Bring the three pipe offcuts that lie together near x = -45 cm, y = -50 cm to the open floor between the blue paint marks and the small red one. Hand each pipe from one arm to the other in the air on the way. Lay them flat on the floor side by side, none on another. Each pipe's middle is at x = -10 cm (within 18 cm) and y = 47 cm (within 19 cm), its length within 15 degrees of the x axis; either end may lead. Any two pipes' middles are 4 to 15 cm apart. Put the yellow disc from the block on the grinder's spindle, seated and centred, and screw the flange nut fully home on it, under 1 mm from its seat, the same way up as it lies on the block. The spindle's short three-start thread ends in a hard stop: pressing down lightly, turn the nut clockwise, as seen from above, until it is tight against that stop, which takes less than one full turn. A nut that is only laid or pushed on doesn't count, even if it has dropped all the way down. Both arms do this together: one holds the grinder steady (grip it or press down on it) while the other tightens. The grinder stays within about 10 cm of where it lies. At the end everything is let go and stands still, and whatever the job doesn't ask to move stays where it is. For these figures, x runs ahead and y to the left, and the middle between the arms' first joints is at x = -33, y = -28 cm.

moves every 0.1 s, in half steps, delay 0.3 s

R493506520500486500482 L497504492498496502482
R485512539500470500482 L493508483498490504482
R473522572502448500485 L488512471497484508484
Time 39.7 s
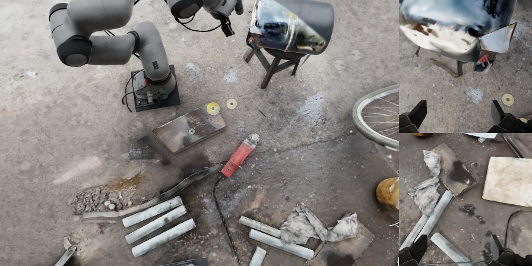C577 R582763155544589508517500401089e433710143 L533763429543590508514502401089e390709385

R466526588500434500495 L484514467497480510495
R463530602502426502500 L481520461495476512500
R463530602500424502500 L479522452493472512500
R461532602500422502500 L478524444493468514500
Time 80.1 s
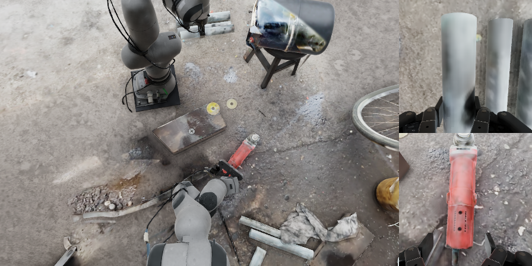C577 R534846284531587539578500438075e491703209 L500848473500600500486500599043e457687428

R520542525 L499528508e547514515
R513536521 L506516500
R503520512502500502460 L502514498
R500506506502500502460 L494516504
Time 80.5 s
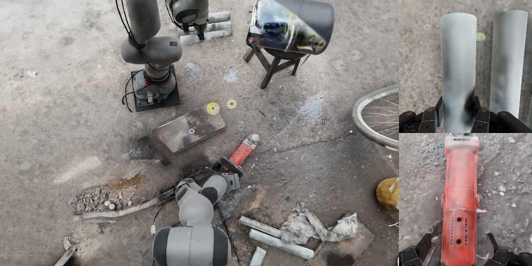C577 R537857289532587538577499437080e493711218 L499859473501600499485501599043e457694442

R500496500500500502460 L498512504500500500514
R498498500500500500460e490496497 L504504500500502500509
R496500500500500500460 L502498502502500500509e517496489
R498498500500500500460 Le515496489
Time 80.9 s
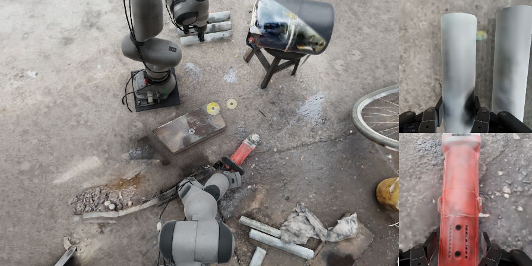C577 R538861291532586539577500437066e496715221 L499862473500600499485501599043e462695443

R498498500500500500460 L500498494
R498498500500500500460
L496498500
hold
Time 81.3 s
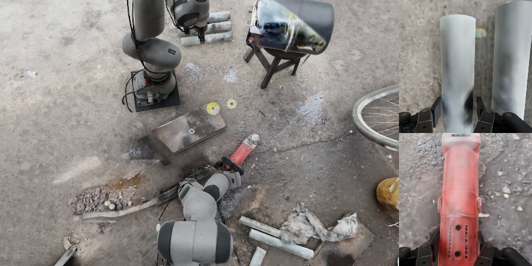C577 R538861291532586539577500437053e495715221 L500863474500600500486500599052e466696443

hold
hold
hold
hold
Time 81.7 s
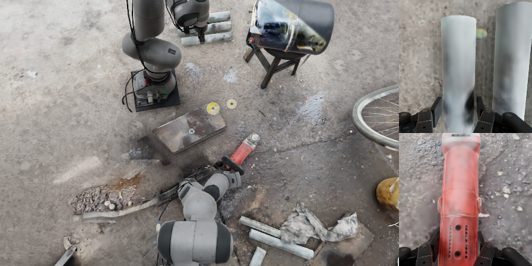C577 R538861291532586539577500437053e495715221 L500862473500600500486500599052e465696443

hold
L500476502
L500452502
L496414496
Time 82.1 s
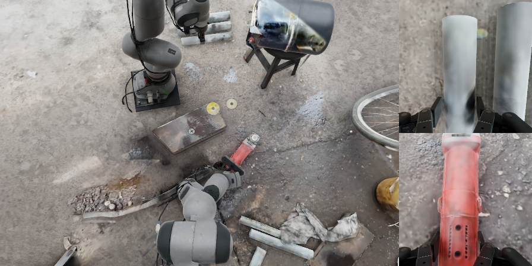C577 R538861291532587539577500437053e495715221 L500862473500600500486500599052e465695442

L499394486
L509392461498518500523e514452296
L518388439498536500523e510468272
L530386412498558500520e482486262
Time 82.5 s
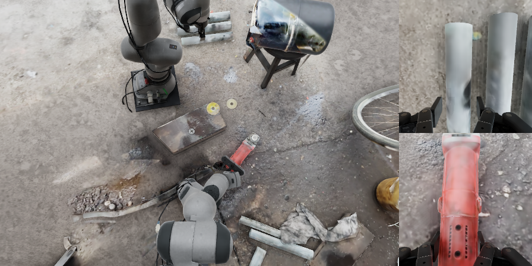C577 R538861291532587539577500437053e494715221 L500851474500600501485499599052e460689429

L539390396498572498510e448506272
L537408396498568496500e418526318
L526430412498562498500
L526444410498562500500
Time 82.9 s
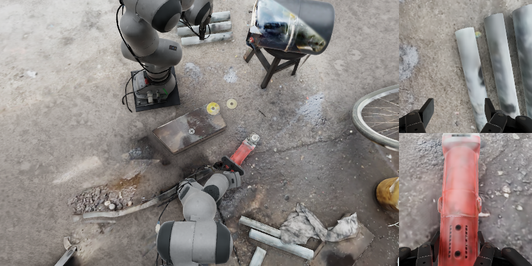C577 R538861291532587539577500437053e495715221 L502835466499600500508500600073e460683399

L529448400500562500500
L528466392500556500500
L528478388498550500500
L528494382500546500500
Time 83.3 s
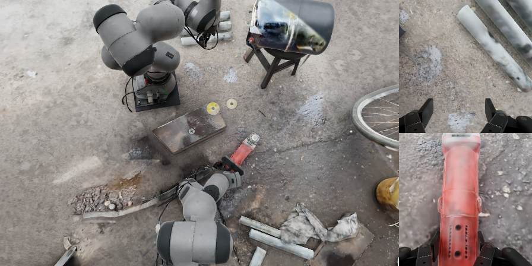C577 R538861291532587539577500437053e494715220 L511817441500600500562500579074e439691367

L528504382500544500500
L526516382500544500500
L526520384500544500500
L520532385502548500500e502484528
